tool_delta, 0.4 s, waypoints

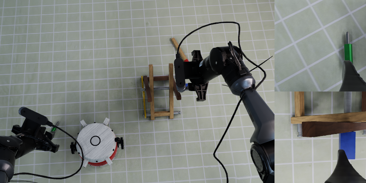R 152 949 410, -27 96 12, -7 -14 99, 30. L -274 1022 274, 23 86 45, 90 -2 -43, 27. Camera 1074, 0 93 37, 100 0 0

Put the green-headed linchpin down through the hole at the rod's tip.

R500500500500500500499 L493497506501499501501
